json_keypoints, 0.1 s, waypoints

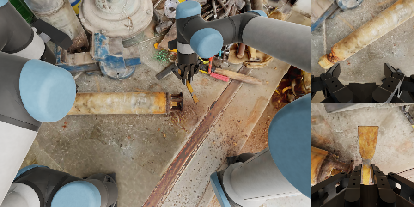R 400 -108 102, -34 -8 -94, 25 -97 -1, 17. L 332 313 306, -1 2 -100, -65 -76 -1, 85. Camera 63 68 767, 35 -4 -94, -13 -99 -1
{"right": {"points": [440.5, -98.5, 214.8, 395.4, -90.2, 102.4, 404.8, -126.4, 102.2]}, "left": {"points": [332.6, 310.6, 426.0, 298.0, 272.8, 305.5, 365.9, 352.7, 306.6]}}

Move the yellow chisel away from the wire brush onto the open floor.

{"right": {"points": [444.4, -96.7, 243.3, 402.2, -96.7, 130.5, 407.0, -116.2, 130.5]}, "left": {"points": [332.6, 310.6, 425.9, 297.9, 272.8, 305.4, 365.8, 352.8, 306.5]}}
